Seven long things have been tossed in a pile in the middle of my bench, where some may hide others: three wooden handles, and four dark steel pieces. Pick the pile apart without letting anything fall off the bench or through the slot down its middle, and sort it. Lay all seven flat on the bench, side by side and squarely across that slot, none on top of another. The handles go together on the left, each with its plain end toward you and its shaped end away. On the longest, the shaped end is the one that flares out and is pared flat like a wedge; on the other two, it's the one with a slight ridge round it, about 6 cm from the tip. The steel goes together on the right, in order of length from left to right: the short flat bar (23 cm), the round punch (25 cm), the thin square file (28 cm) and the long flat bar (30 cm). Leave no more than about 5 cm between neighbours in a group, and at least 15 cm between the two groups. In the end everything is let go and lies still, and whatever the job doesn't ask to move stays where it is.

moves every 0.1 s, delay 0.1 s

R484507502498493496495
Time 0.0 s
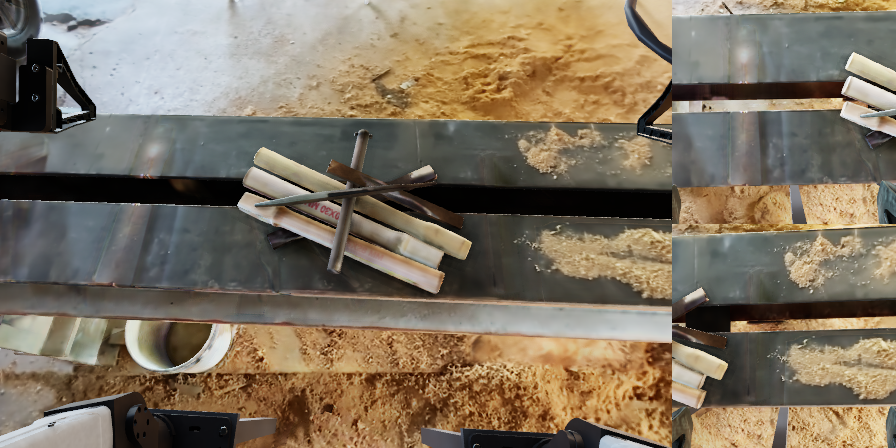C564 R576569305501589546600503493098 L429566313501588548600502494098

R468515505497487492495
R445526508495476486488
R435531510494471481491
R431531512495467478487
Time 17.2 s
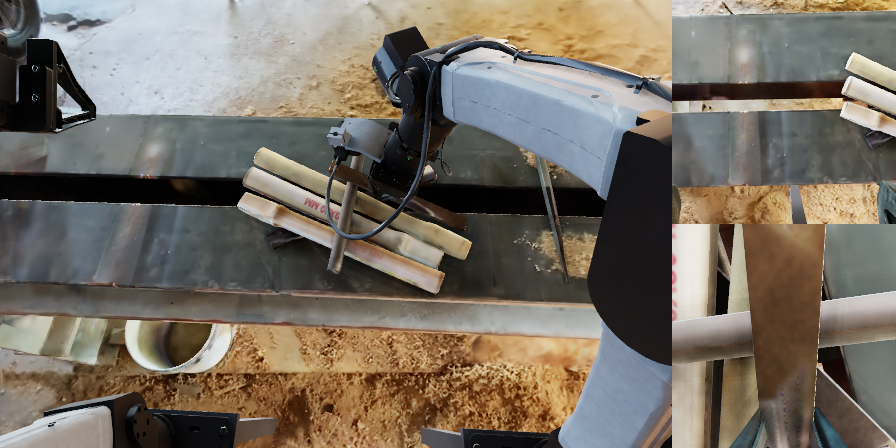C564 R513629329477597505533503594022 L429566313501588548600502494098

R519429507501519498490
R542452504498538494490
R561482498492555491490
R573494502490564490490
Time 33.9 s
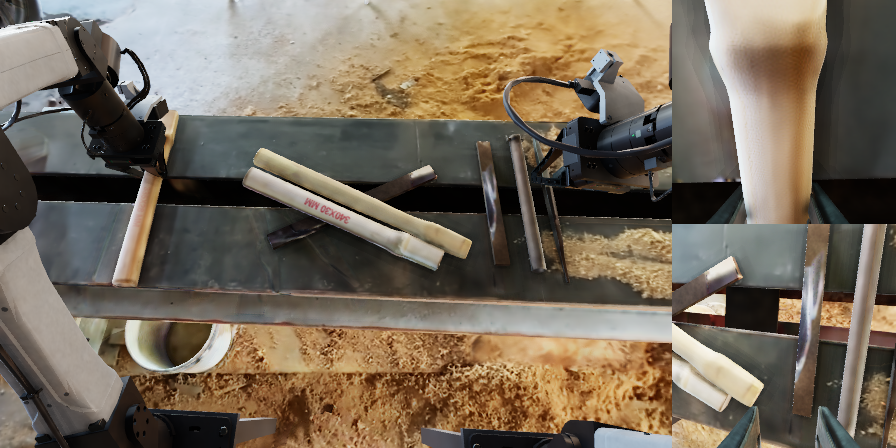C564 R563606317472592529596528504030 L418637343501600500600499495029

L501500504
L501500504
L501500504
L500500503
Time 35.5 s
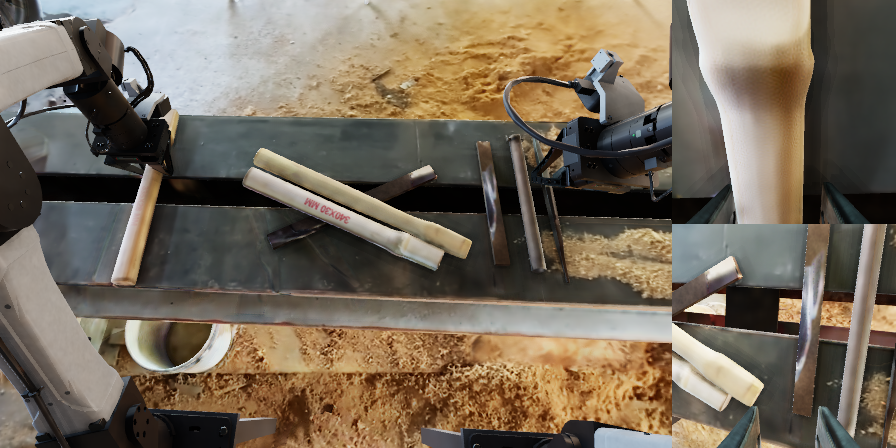C564 R563606317472592529596528504030 L418637345500600501600500494042

L522429487504521500500
L542437476507539501500
L558449473510554501500
L566472468511563503500
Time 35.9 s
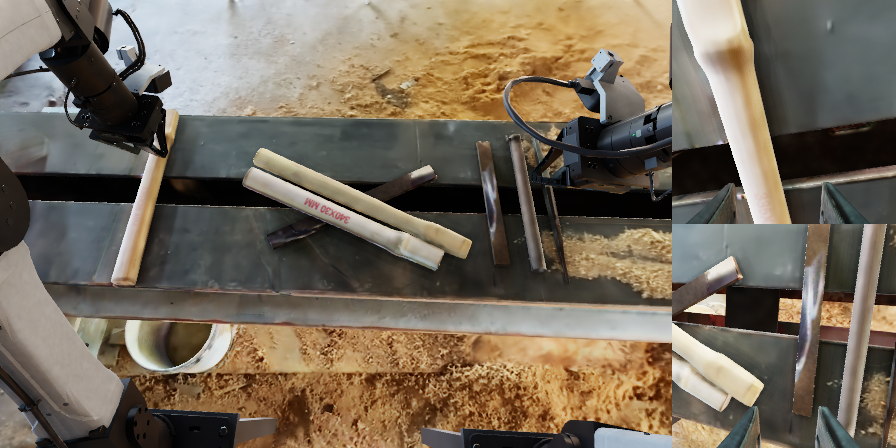C564 R563606317472592529596528504030 L425621343500600507596502472042

L566489470512566504500
L562497475515566506506
L561495481518566507506
L561492484521567509506
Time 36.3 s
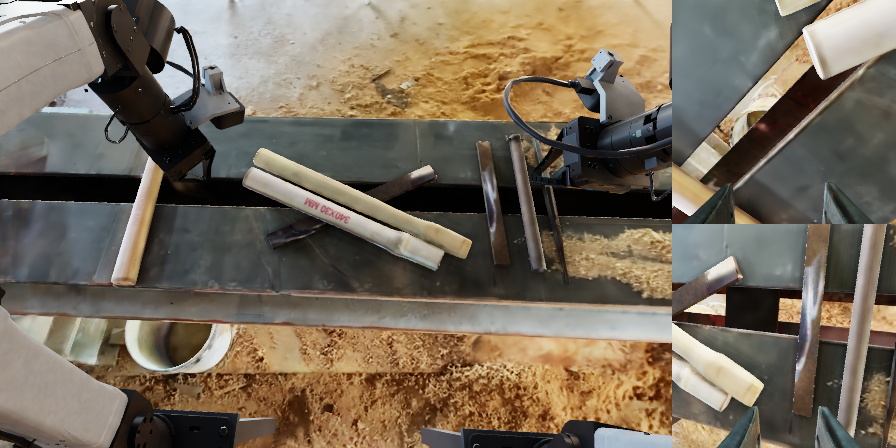C564 R563606317472592529596528504030 L447618330504599512558507419046

L562490486522567510500
L558494487523565513500
L555499489522562514500
L539509499518546512500
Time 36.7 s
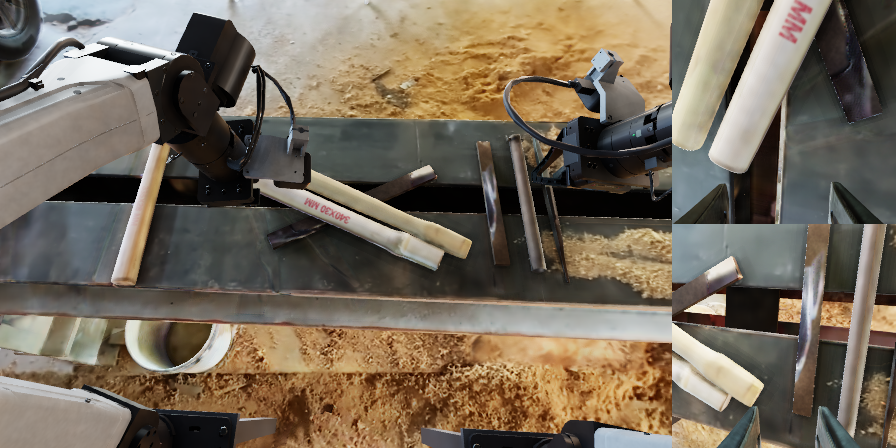C564 R563606317472592529596528504030 L468618321510596524492525404051

L525517509515531509500
L510512514511516505500
L502509512507507503500
L500504508505503502500
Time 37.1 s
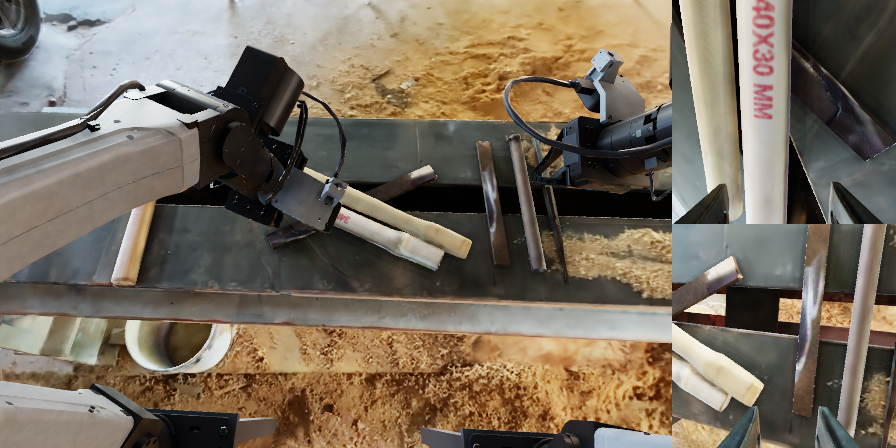C564 R563606317472592529596528504030 L477622321512594532459534415051

L499502504503501501500
L498503502
L497503500
L498503500
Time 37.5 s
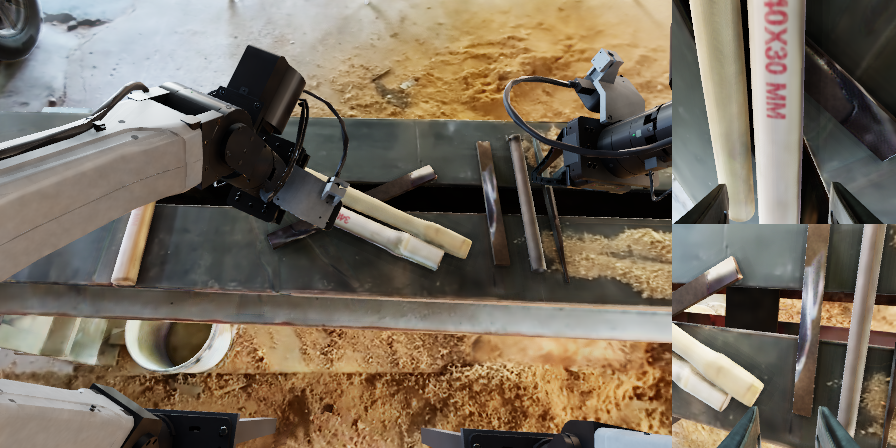C564 R563606317472592529596528504030 L477622323513593534457536417051

L499502500
hold
hold
hold
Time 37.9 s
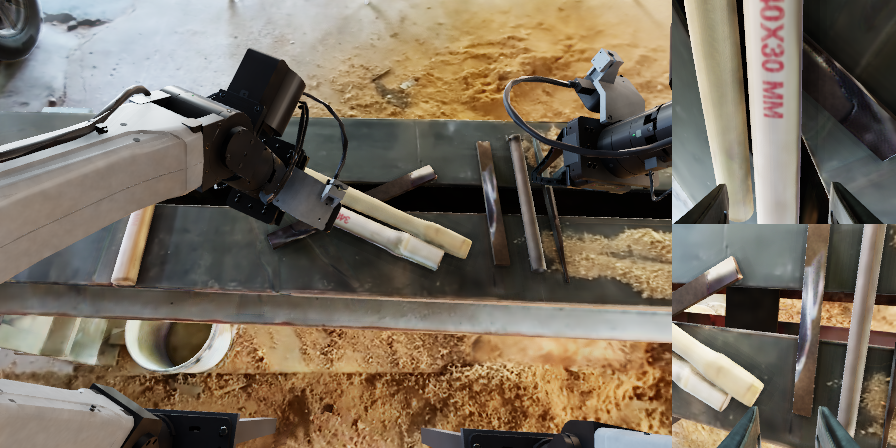C564 R563606317472592529596528504030 L477622323512593534457536417051

hold
L493508507500500500507
L486517515500500500507
L488527519
L493532519
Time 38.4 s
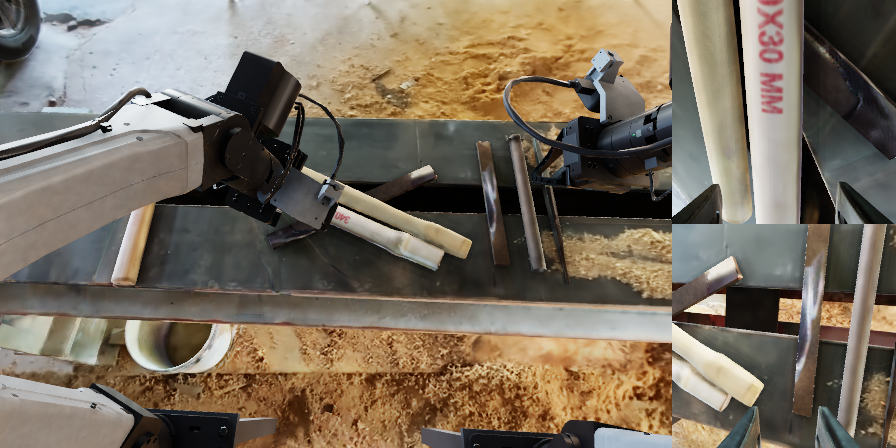C564 R563606317472592529596528504030 L475625325511593535457536417057

L503526515
L507518513501502497500
L505508511502501497500
L504502507502501497500
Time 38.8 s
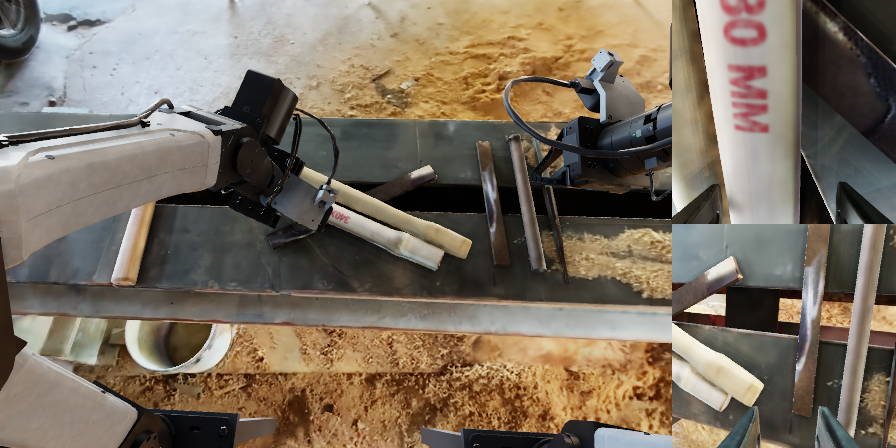C564 R563606317472592529596528504030 L474634328510594533456534417057

L502500504
L501500502
hold
hold
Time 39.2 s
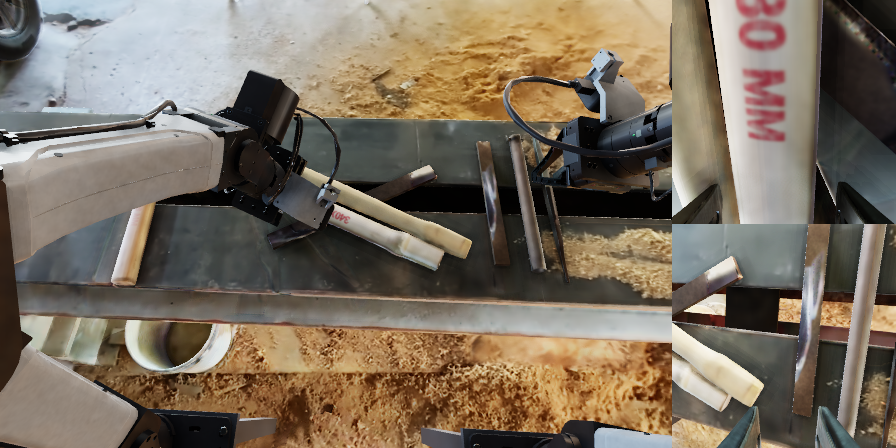C564 R563606317472592529596528504030 L474635330511593535456536418057

hold
hold
hold
hold
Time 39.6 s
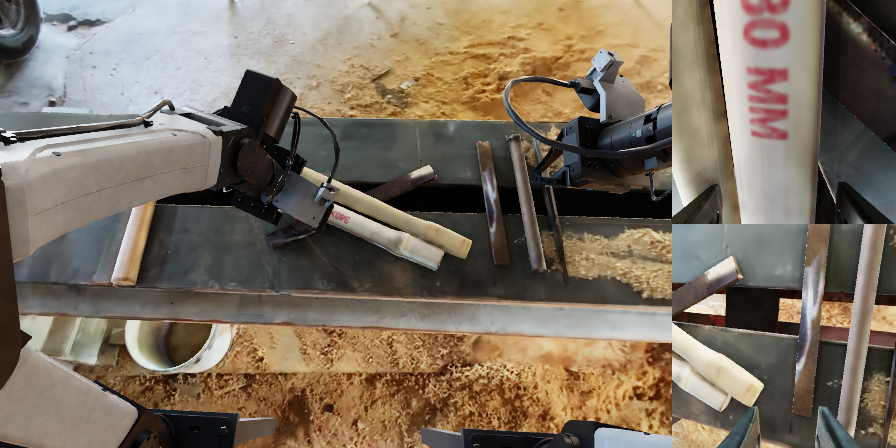C564 R563606317472592529596528504030 L474635330512593535456536418057

hold
L500500500500500500462
L500500500500500500462
L499500500500500500479
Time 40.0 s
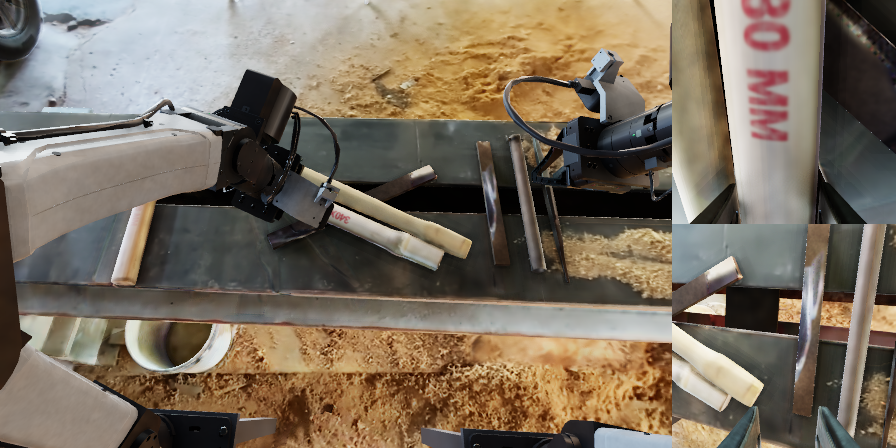C564 R563606317472592529596528504030 L475635330512593535456536418037

L500500500500500500485
L500500500500500500485
L500500500500500500485
L500484500
L500469500
L496445499499494500490
L494423500500488500490
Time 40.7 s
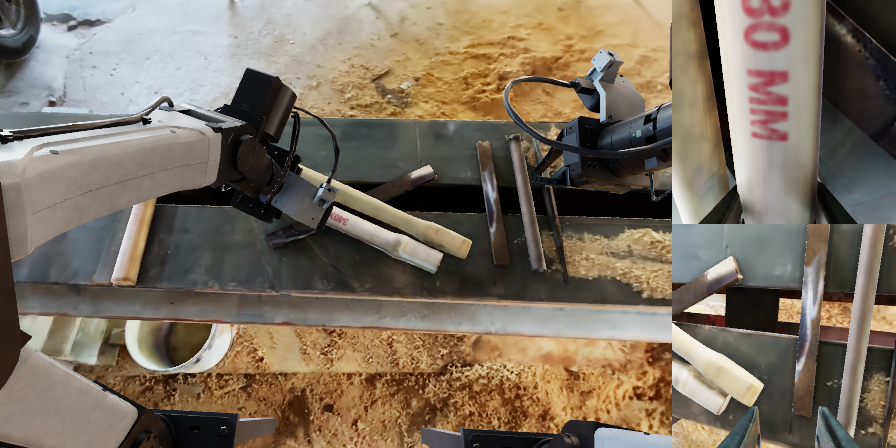C564 R563606317472592529596528504030 L474634328511594531456533417034

L482433496498469499490
L469456487495452500490
L457485476488439500490
L452498472486433500490
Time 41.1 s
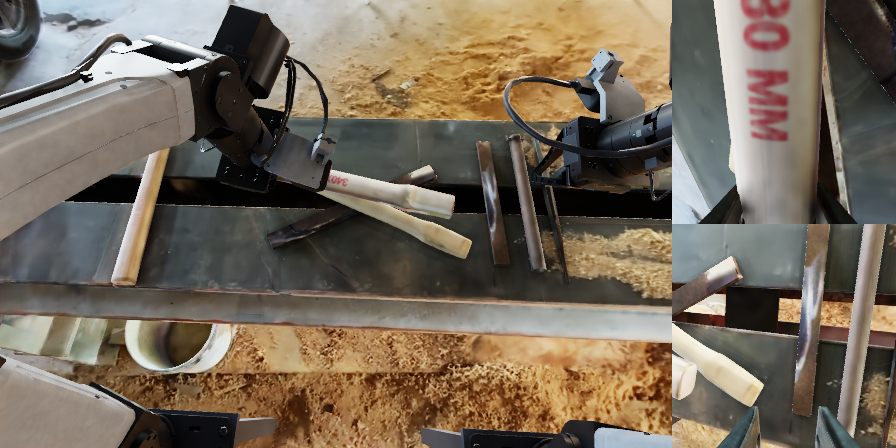C564 R563606317472592529596528504030 L470618329503595531480531407034

L454496477488430497490
L457495481490428496490
L459496481492428494490
L461496481493429493490
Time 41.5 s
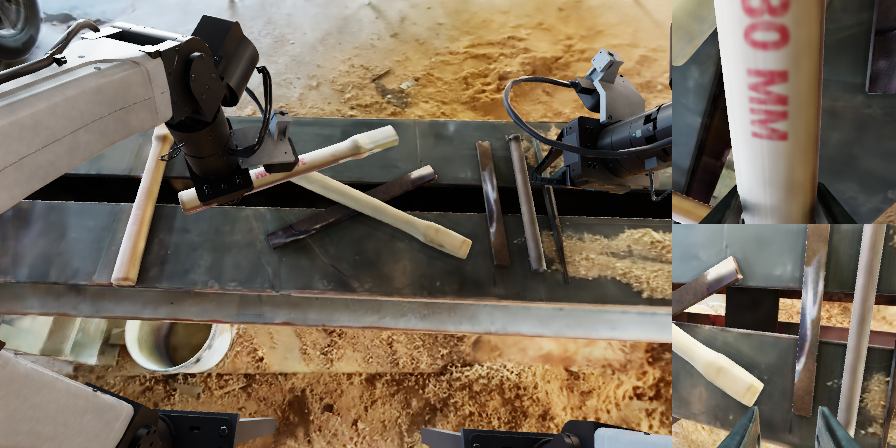C564 R563606317472592529596528504030 L456619322489599513543517411034

L461497478495430490490
L460498477496430489490
L454506473498441490490
L451509470500452491490
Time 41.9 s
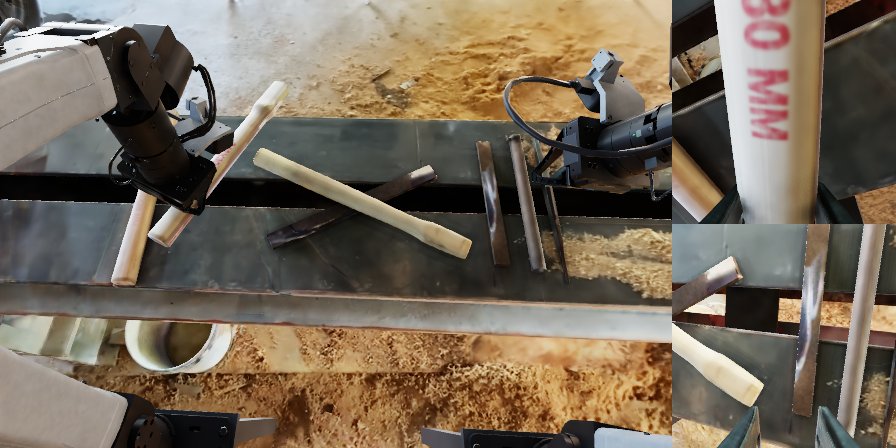C564 R563606317472592529596528504030 L441622317493600499592506460034

L468518480503470495490
L486525495505484498490
L500524508507495499490
L504520513507499500490
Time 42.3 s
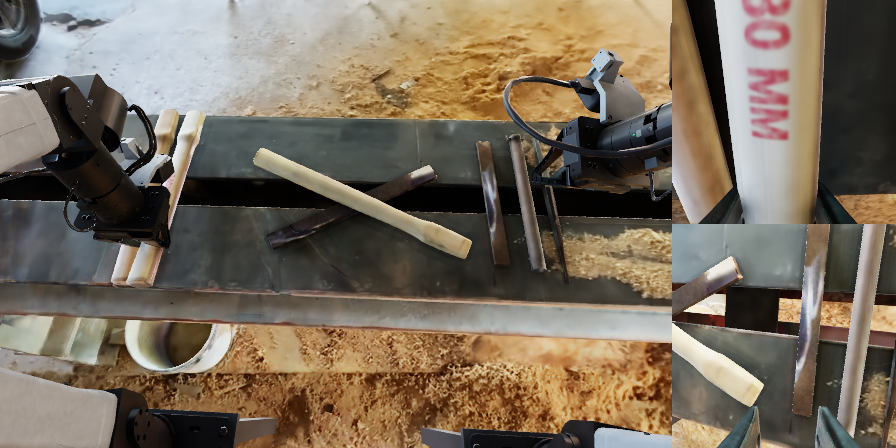C564 R563606317472592529596528504030 L429630307499600492600500494034

L502516513506500500490
L501514511504500501490
L501509507503500501490
L502504503
